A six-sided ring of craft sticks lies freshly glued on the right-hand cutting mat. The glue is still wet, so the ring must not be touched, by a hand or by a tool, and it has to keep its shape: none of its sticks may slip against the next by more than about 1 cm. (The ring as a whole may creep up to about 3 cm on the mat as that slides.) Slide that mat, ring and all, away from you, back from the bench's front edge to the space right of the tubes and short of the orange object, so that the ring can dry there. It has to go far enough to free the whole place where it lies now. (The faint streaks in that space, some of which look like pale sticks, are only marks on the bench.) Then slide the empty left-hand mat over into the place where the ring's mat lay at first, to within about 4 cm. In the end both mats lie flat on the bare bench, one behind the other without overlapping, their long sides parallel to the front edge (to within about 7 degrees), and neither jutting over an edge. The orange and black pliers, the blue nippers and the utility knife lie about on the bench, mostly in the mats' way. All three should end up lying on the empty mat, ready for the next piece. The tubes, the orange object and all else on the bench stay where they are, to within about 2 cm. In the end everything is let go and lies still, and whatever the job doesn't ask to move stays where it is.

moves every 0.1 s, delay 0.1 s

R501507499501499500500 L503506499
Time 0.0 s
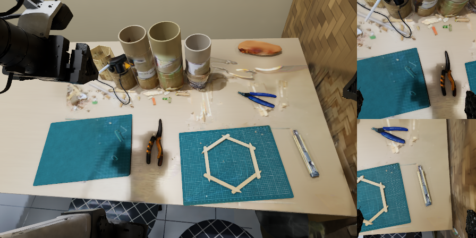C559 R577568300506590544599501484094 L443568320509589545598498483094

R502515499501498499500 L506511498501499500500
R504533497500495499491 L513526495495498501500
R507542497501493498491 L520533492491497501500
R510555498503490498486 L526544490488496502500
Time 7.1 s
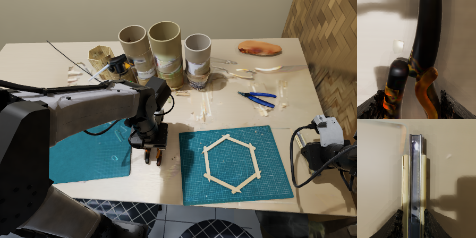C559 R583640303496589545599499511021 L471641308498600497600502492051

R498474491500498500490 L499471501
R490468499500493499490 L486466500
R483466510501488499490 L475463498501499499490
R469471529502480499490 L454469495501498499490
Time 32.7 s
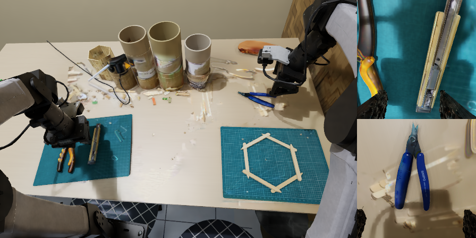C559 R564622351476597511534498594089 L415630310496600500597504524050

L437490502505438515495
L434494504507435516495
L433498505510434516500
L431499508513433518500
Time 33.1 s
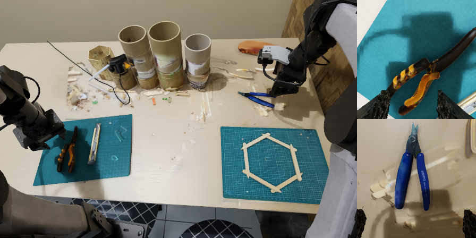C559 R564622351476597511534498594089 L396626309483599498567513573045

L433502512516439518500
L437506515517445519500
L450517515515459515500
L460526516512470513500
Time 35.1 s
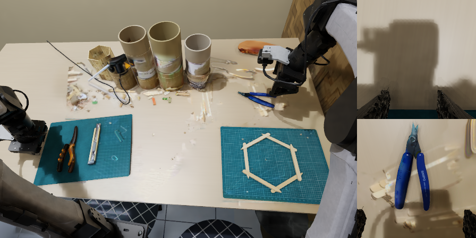C559 R564622351476597511534498594089 L372640312465594497495502600045

L497509501
L499508500
L501508499
L501508499
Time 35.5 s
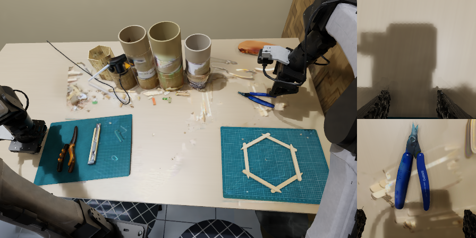C559 R564622351476597511534498594089 L370641313463593497494500600045

L502508499
L502508499
L502508499
L502508499
L502508499
L502508499
L510513496497500494500
L518517493496500490500
L523516494497501490500
L527514495498501490500
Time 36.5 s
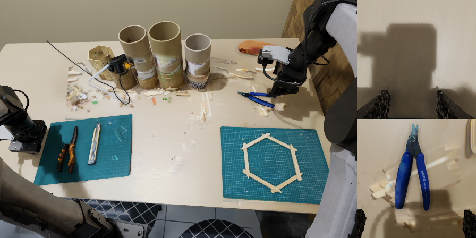C559 R564622351476597511534498594089 L370641313462592497493500600045

L535514494497502488500
L542515492497503485500
L550517491496504482500
L559519490496506479500
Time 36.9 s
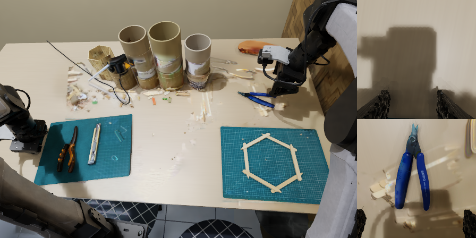C559 R564622351476597511534498594089 L370641313460592496492500600045

L563519491495507480500
L565519493496508482500
L564518493495509484500
L564518493496509486500
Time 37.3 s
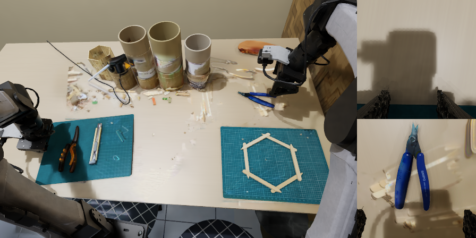C559 R564622351476597511534498594089 L375641314459591497494500600045

L563518493495509486500
L500500500500500500500
L500500500
L498501499
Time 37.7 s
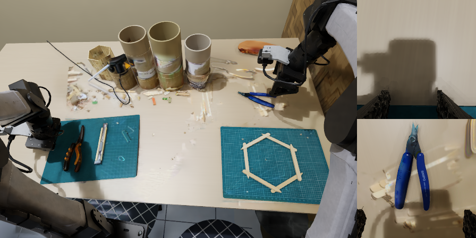C559 R564622351476597511534498594089 L379641315454589498497500600045

L502501501500501497500
L502501501500501497500
L502501500500501497500
L500500500500501496500
L498499500500501496500
L495491499500501496500
L493484500500501496500
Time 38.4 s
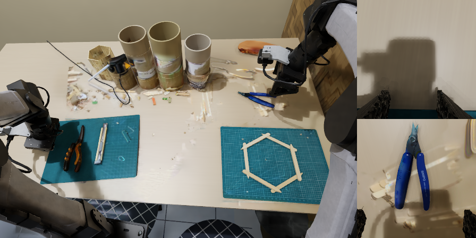C559 R564622351476597511534498594089 L378641315454589498495500600045

L495472500500502493500
L499461500500503491500
L504465500500503490500
L510472497500503489500
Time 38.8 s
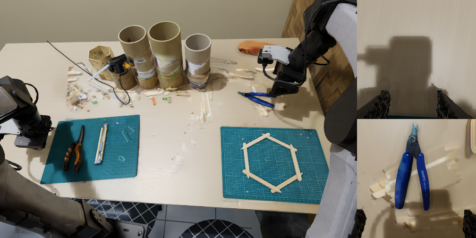C559 R564622351476597511534498594089 L374636315458591497493500600045

L512489497500503491500
L509500499500503493500
L506502502501503496500
L505505502501503496500
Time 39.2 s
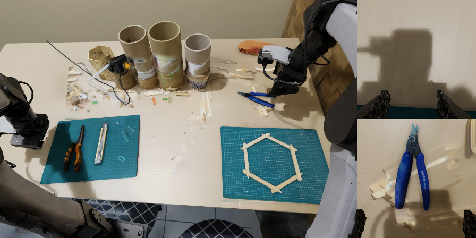C559 R564622351476597511534498594089 L376635314463593496493502600045

L505503502501503497500
L504500502502503497500
L503497503502503498500
L502496504503503498500
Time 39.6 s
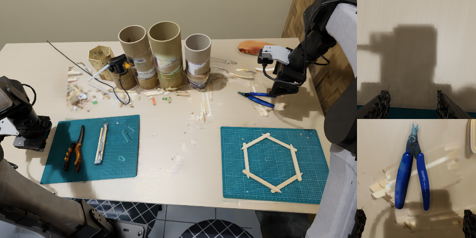C559 R564622351476597511534498594089 L376637314465593494493503600045

L502496503502503498500
L503496503502503498500
L502495503502503499500
L502495502
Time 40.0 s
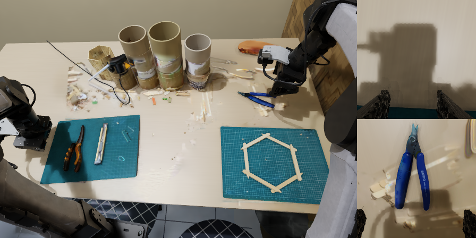C559 R564622351476597511534498594089 L377638314466594496495503600045

L501495501
L500495501
L499494501
L498493502
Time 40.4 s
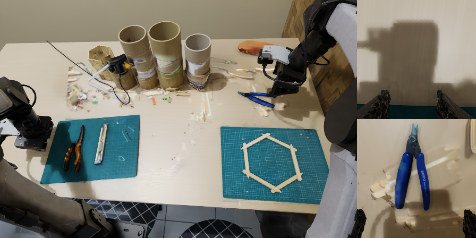C559 R564622351476597511534498594089 L377638314467594496497503600045

L498494501
L499496501
L499498500
hold
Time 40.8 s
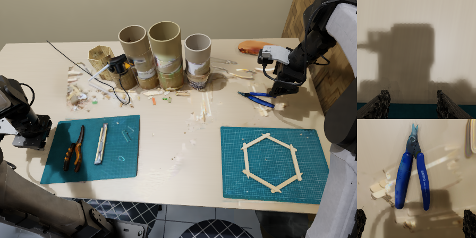C559 R564622351476597511534498594089 L377637315466594498497501600045

hold
L498503500500499501500
L498507500500498502500
L497510499500498503500
L497513498499498503500
L497513499499498503500
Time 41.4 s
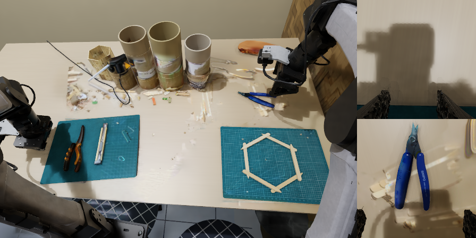C559 R564622351476597511534498594089 L377638315466594498497500600045

L497513500499498502500
L497513499498498502500
L498514498497498501500
L498514497497498501500
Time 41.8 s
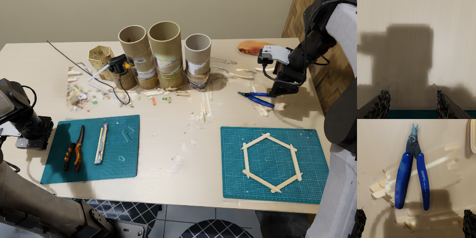C559 R564622351476597511534498594089 L377639315464593500497498600045

L499514496496498500500
L500514496496498500500
L500513496496498500500
L500513496496498500500
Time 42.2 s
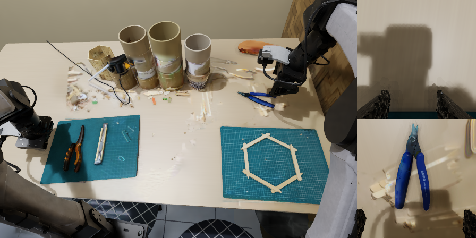C559 R564622351476597511534498594089 L376639316464593501497498600045

L500513495496498500500
L500511496496498500500
L500507497
L501505498
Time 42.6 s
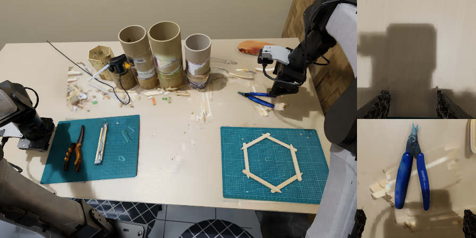C559 R564622351476597511534498594089 L376641315463593498495500600045

L502505499
L502505499
L502505498
L502505498
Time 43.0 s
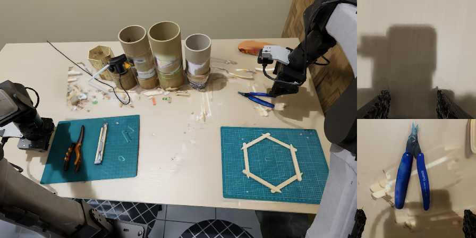C559 R564622351476597511534498594089 L376641315462593498494500600045

L502505499
L502505499
L502505499
L502505499
L502505499
L509511495497501494500
L517517490496502490500
L522515491497502490500
L526513493498502491500
L533513492497502489500
L538514490497502487500
L546516488496504482500
L555518487496506478500
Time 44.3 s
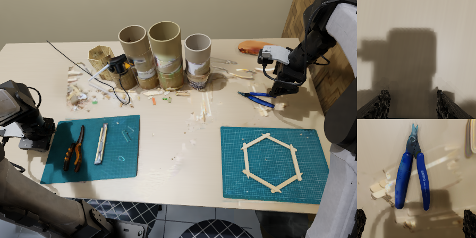C559 R564622351476597511534498594089 L376641315460592497494500600045

L559518488496507480500
L561518489495508482500
L561518490495508485500
L560518490495508486500
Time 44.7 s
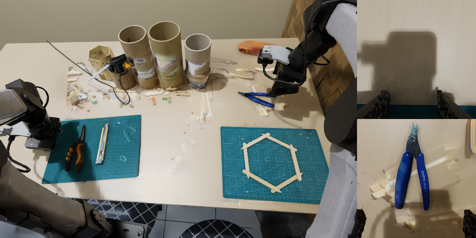C559 R564622351476597511534498594089 L381641316459591499497500600045

L559518490495508487500
L558518490495508488500
L558518489495508486500
L558518488495507485500
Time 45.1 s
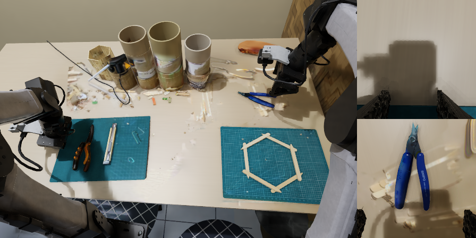C559 R564622351476597511534498594089 L389641317454589501502500600045

L558517487495507483500
L558517486495507482500
L559517485495507482500
L559517484494507482500
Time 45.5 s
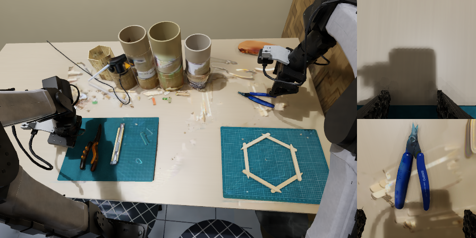C559 R564622351476597511534498594089 L396641319452587503506500600045

L559517483494507481500
L558516482494506481500
L558516481493506481500
L558516480493505481500
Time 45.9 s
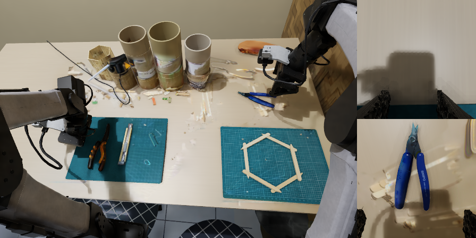C559 R564622351476597511534498594089 L403640320451587507511498599045

L557515479493504481500
L557515477493504481500
L556515477493504482500
L556515477493503482500
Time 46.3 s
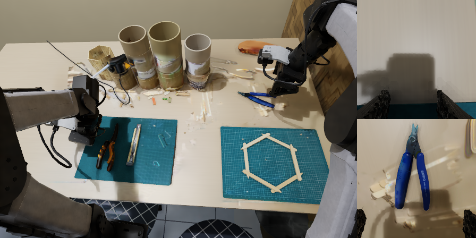C559 R564622351476597511534498594089 L412640321452587510515497599045

R499505500 L554514477493502482500
R498511500 L553513478493502482500
R495524501499500500500 L553513479493502482500
R493536503498500500500 L553513481493501482500
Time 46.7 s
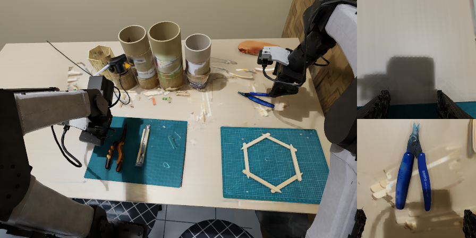C559 R564623350476597510534499594089 L420640321452587512518497598045

R492541506 L551513482493501482500
R489544508 L548513482493500482500
R489543508 L522500484494498485500
R491538508 L497488487495497487500
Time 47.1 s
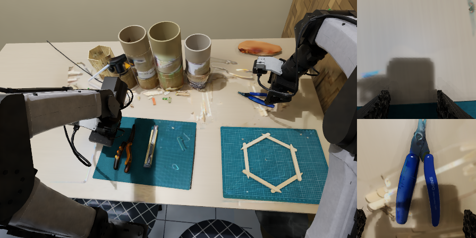C559 R562632350476597508534501594089 L427640321453587513520496598045

R494531509 L492480486493497488500
R495531506 L492473485492499490500
R495528504 L498459491494503494500
R495528501497500501500 L500448496497504495500
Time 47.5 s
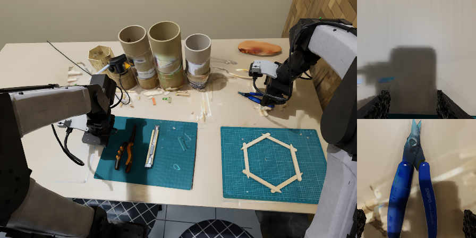C559 R561635352476597511534497594089 L424639318460591506514500599045

R495527500496500501500 L500456495498503496500
R495527498496500501500 L501470491498503497500
R495527498496500501500 L503484488496503497500
R495525499496500501500 L503487490497503497500
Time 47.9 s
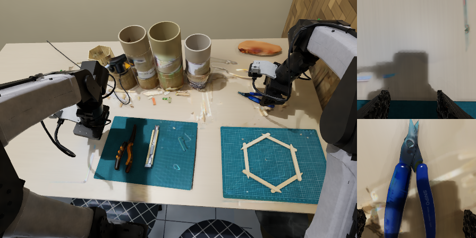C559 R561636352476596512534497594089 L423630319461592506515500599045

R495525498496500501500 L503487493499502497500
R495522497496500501500 L503486494499502497500
R497514498 L503487496
R500500500500500500500 L500500500500500500500
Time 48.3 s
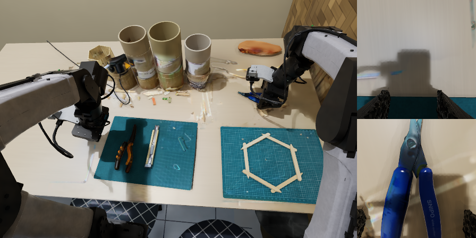C559 R560641352476597509534499594089 L424629318462592505516501599045

L500500500
L500502500
L500502500
R500499500 L497501500498505499500
L495500500496509498500
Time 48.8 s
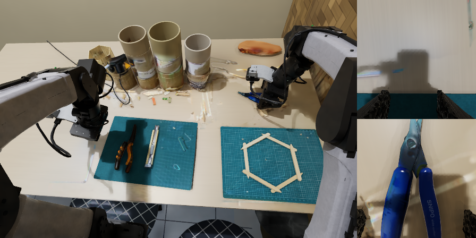C559 R560641352476597509534499594089 L424627317463593505517501599045

R500499500500500500476 L488496500491522496510
R500499500500500500476 L484492501487534494510
R500499500500500500469 L480488503484548492515
R500499500500500500481 L478486503482559490510
